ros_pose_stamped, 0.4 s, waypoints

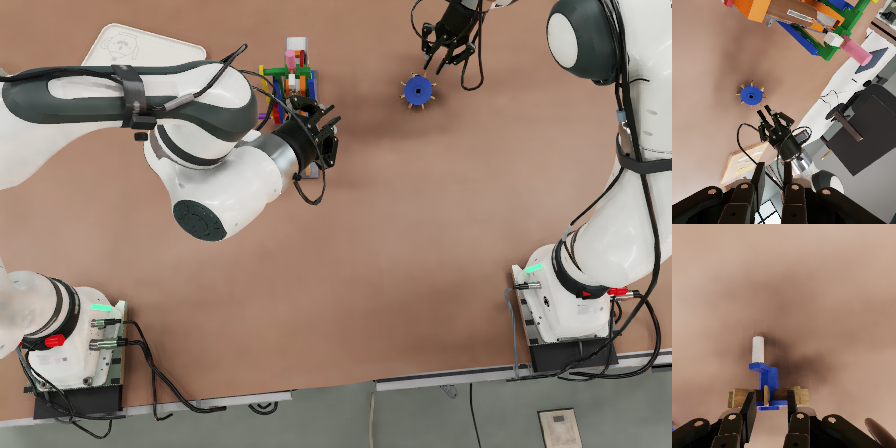R 528 -320 83, -24 34 -91, -40 -89 -22, 30. L 253 -49 344, 70 -51 -50, 71 41 57, 19. Camera -210 -24 1088, 33 -2 -94, -9 -100 -1
right_pose: {position: {x: 0.5279, y: -0.3205, z: 0.0831}, orientation: {x: -0.959, y: 0.187, z: 0.155, w: 0.145}}
right_gripper: {position: 0.0299}
left_pose: {position: {x: 0.2526, y: -0.0494, z: 0.3439}, orientation: {x: 0.541, y: 0.676, z: 0.026, w: 0.499}}
left_gripper: {position: 0.0193}

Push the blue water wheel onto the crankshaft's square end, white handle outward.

right_pose: {position: {x: 0.5261, y: -0.3062, z: 0.0572}, orientation: {x: -0.959, y: 0.188, z: 0.144, w: 0.159}}
right_gripper: {position: 0.0291}
left_pose: {position: {x: 0.2521, y: -0.0497, z: 0.3439}, orientation: {x: 0.541, y: 0.676, z: 0.026, w: 0.499}}
